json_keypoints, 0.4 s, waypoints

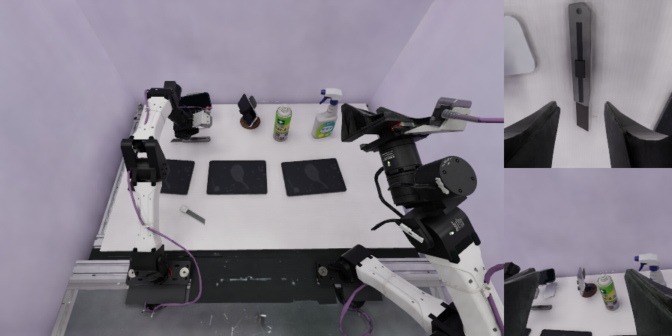R 238 -227 504, 95 13 27, 21 -93 -30, 87. L 537 269 69, 19 -33 -92, -98 -5 -19, 43. Camera -112 9 857, 52 -1 -86, -1 -100 0
{"right": {"points": [122.9, -242.3, 472.0, 226.5, -177.6, 520.1, 248.5, -276.9, 488.4]}, "left": {"points": [514.2, 308.8, 179.6, 506.7, 267.7, 62.8, 568.3, 270.8, 74.7]}}

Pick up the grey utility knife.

{"right": {"points": [122.9, -242.3, 472.0, 226.5, -177.6, 520.3, 248.5, -276.9, 488.5]}, "left": {"points": [526.9, 310.8, 132.0, 517.9, 269.7, 15.4, 579.2, 272.1, 26.5]}}
